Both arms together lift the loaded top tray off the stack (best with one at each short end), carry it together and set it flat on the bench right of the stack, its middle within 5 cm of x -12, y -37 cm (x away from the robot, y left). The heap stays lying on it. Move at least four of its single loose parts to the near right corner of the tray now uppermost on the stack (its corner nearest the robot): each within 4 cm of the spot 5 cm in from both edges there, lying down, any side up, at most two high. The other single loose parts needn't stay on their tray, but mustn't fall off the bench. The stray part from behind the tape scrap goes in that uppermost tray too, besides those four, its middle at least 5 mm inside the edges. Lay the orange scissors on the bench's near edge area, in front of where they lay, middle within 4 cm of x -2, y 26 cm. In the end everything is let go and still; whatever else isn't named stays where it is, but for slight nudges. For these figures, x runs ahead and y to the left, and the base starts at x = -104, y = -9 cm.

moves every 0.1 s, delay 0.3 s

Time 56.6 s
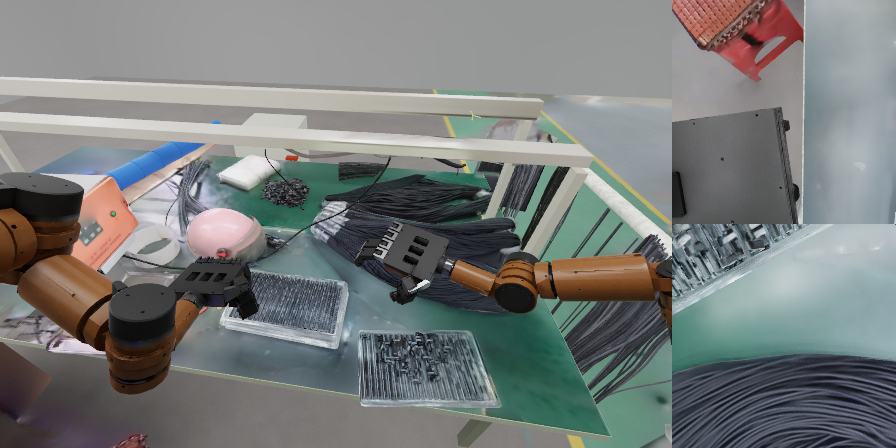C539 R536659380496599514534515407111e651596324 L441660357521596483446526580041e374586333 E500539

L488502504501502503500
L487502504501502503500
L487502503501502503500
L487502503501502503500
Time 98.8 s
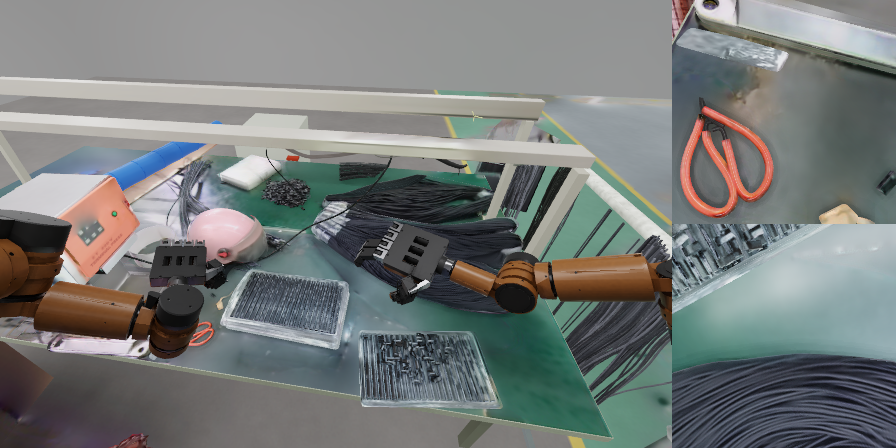C539 R533658385496599514535515408111e648595330 L393674400493599510421488560041e360598329 E500539

L500506500500499500500
L500512500501498500500
L500513499500498500500
L501512499
L501510500500498500500
L500510500
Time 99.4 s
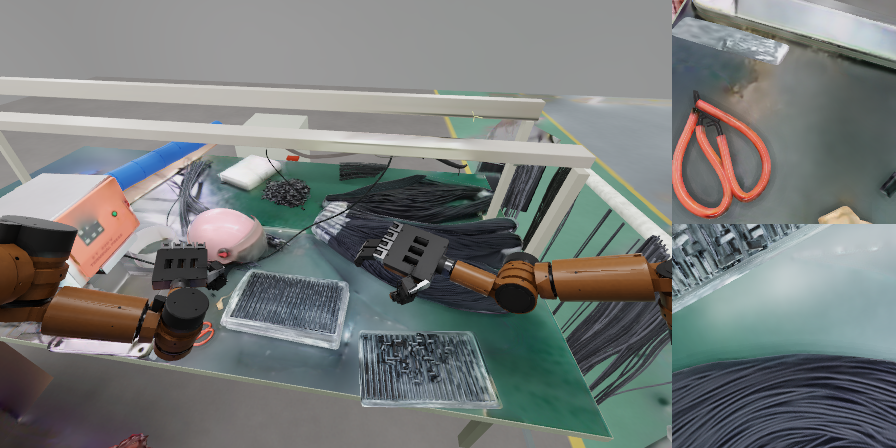C539 R533658385496599514535515408111e648595330 L393677400493599511420487558041e362601328 E500539

L500508499
L500507499500499500500
L501507500
L501506500
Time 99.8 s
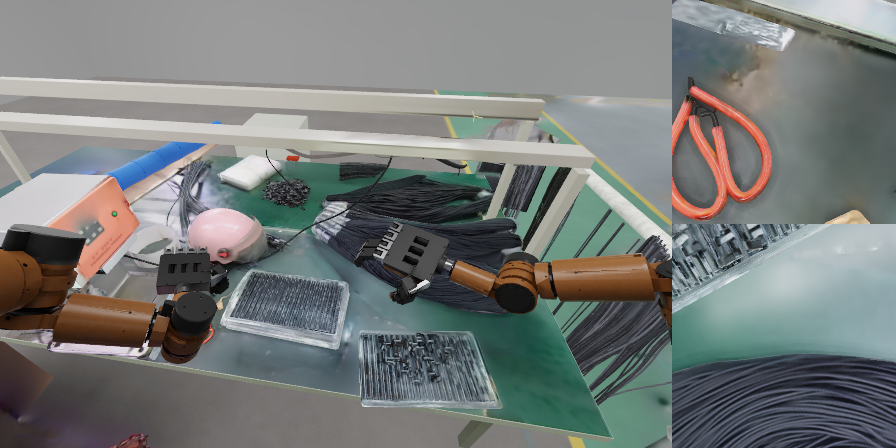C539 R533658385496599514535515408111e648595330 L393681400492599511419488557041e365604326 E500539

L500506500500499500500
L500506500
L500505500
L500504500500499500500
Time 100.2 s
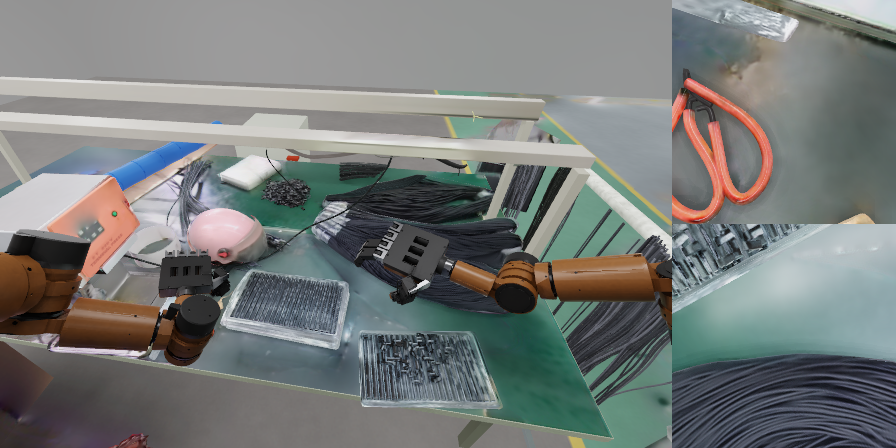C539 R533658385496599514535515408111e648595330 L393684400492599511418488556041e367606325 E500539

L500504500
L501504499
L500503499
L500503500
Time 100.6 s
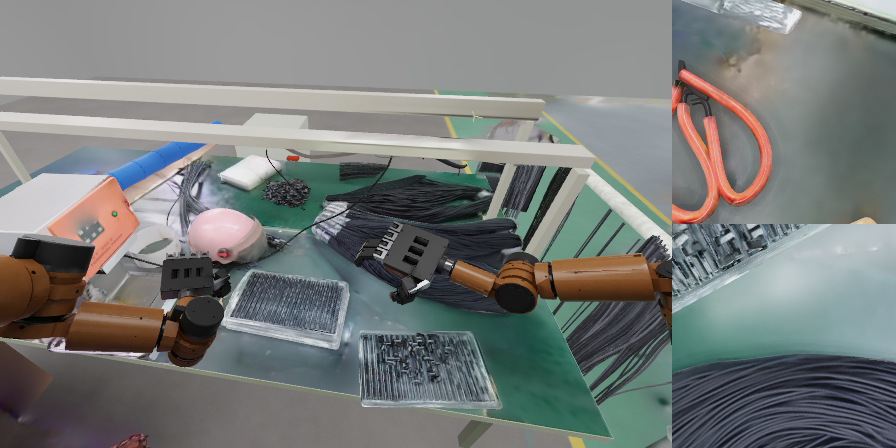C539 R533658385496599514535515408111e648595330 L393686400492599511417488554041e369607324 E500539

L500503500
L500502500500499500500
L500502500
L501502500
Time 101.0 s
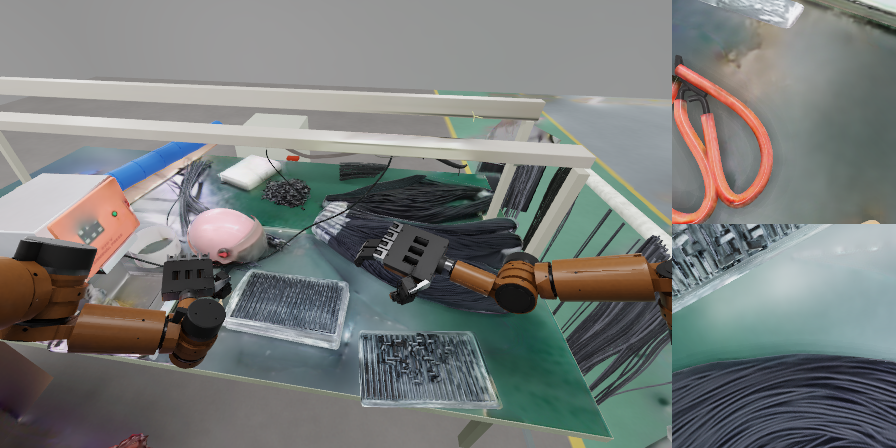C539 R533658385496599514535515408111e648595330 L393688400492599511417488554041e370608323 E500539

L500502500
L500503500
L500503500
L500502500
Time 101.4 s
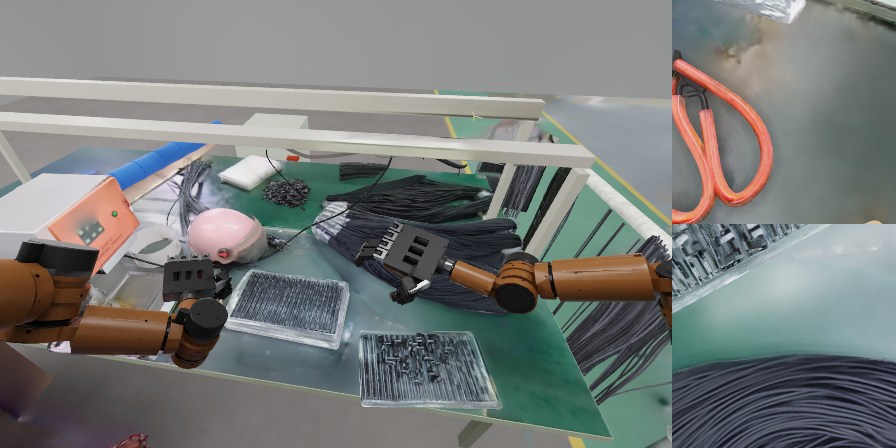C539 R533658385496599514535515408111e648595330 L393689400492599511417488554041e371608323 E500539

L500502500500499500500
L500503500
L501502499
hold
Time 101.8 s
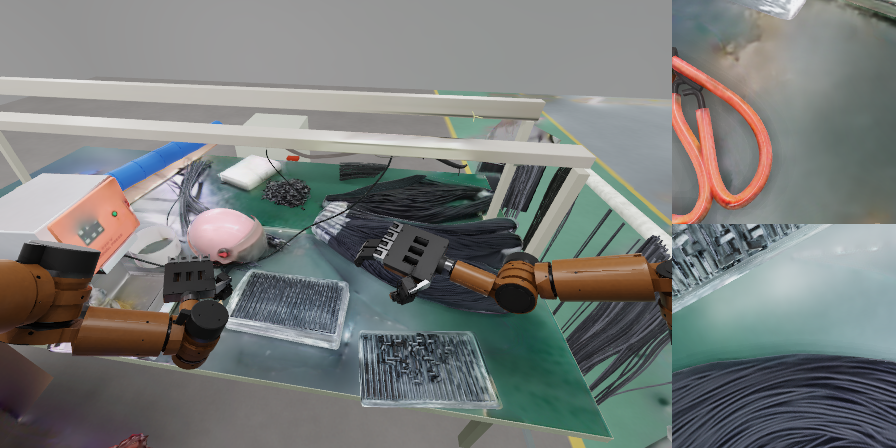C539 R533658385496599514535515408111e648595330 L393690400492599511416488553041e372609322 E500539

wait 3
L500501500
L500502500
L500502500
L500502500
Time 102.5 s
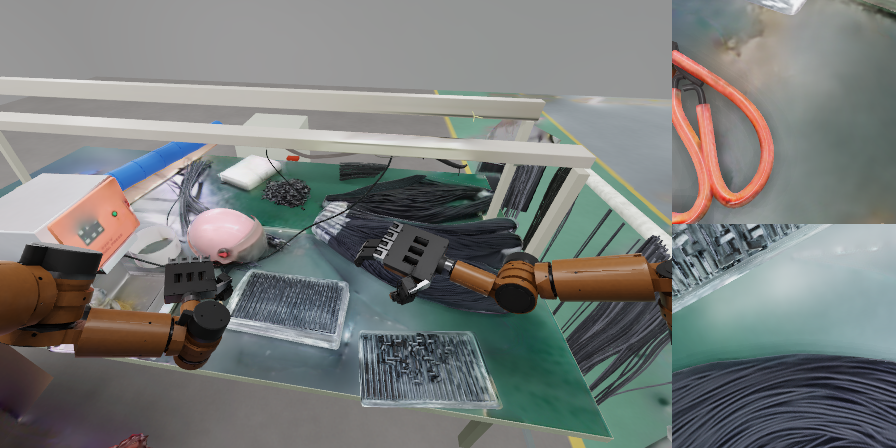C539 R533658385496599514535515408111e648595330 L393690400492599510416488553041e373610322 E500539

L500503500
L500503500
hold
L499501501
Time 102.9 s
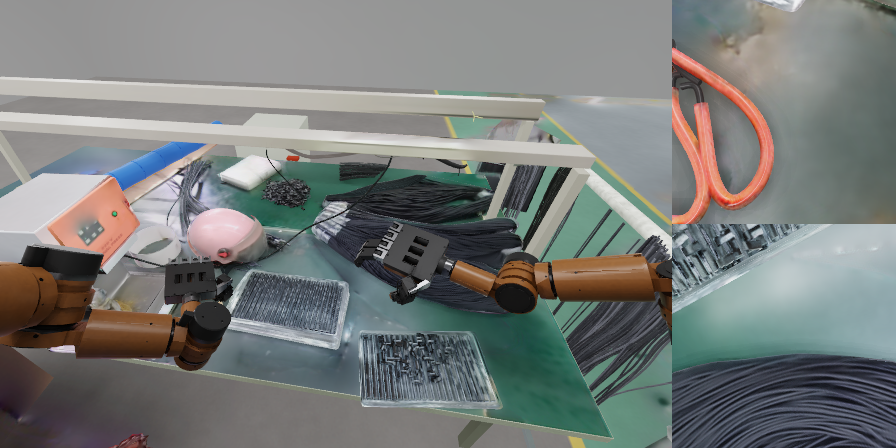C539 R533658385496599514535515408111e648595330 L393691400492599511416488553041e373610322 E500539

L499502501
L499503500
hold
L499501501
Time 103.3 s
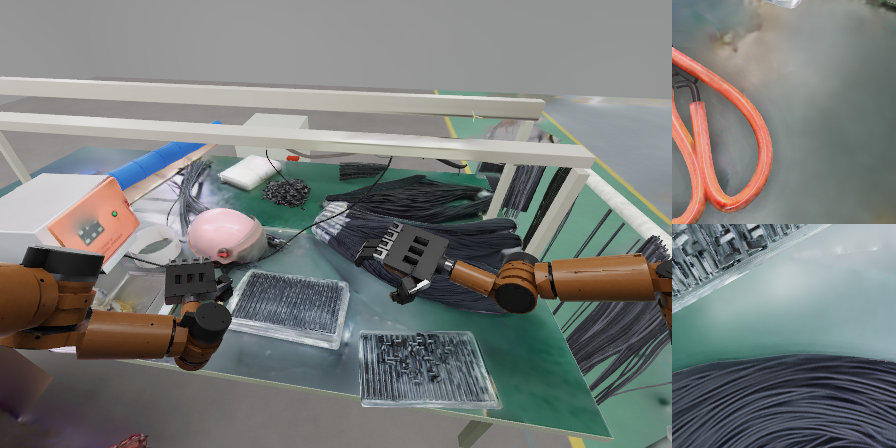C539 R533658385496599514535515408111e648595330 L393692401492599510416488553041e374610321 E500539

hold
L499501501
L498501501
L500500500
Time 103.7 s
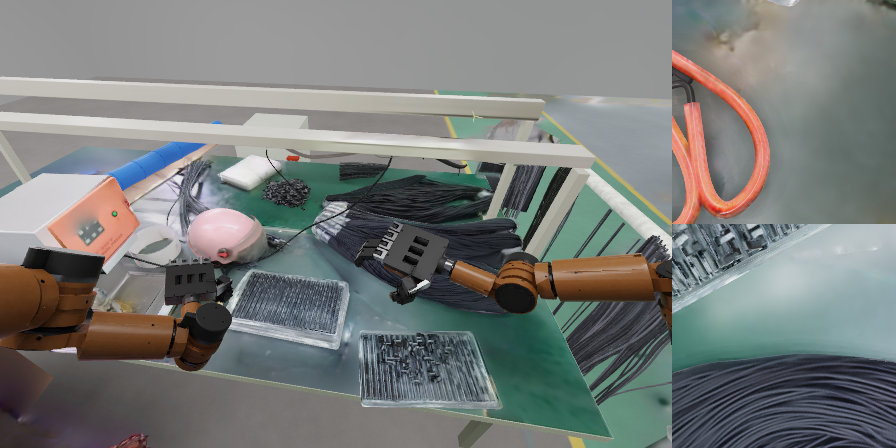C539 R533658385496599514535515408111e648595330 L392693401492599510416488553041e374611321 E500539

L500500500
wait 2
L499500501
L498500501
L500500500
L500500500
hold
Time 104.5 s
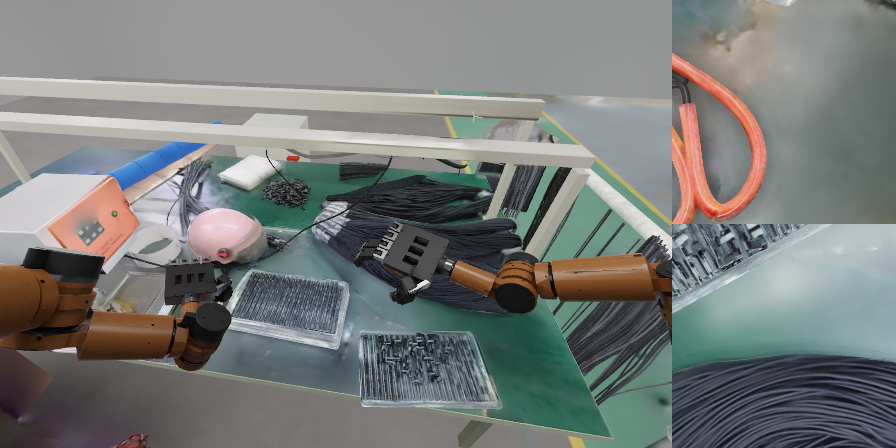C539 R533658385496599514535515408111e648595330 L392693401492599511416488553041e374611321 E500539

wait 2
L499500501
L498500501
hold
L498500501
L498500502
L498501502
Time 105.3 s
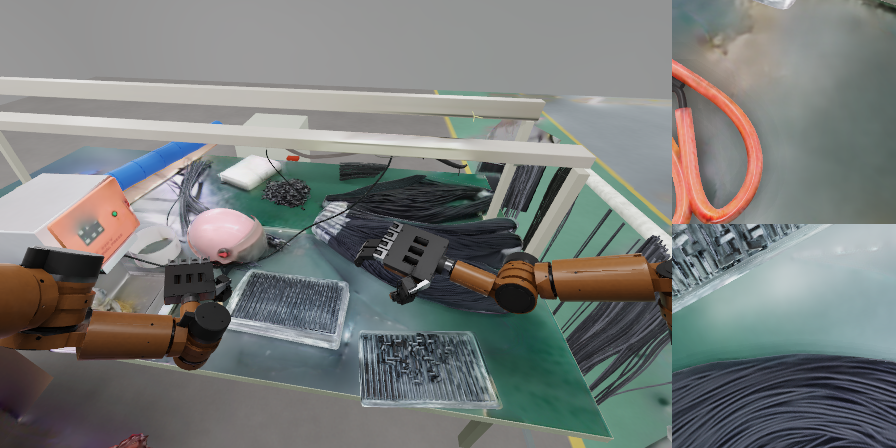C539 R533658385496599514535515408111e648595330 L392693401492599511416488553041e373611321 E500539

L500500500
L500500500
hold
hold
